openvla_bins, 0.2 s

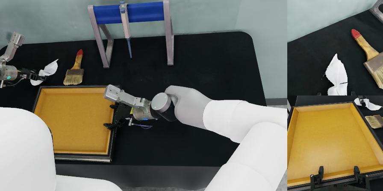R -119 74 931, -75 14 64, 24 -85 47, 68. L -455 -91 1117, 40 -3 92, 86 37 -36, 68. Camera 875, -14 -51 -85

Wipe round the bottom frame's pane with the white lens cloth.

128 128 128 128 128 128 254 129 131 133 128 128 128 254
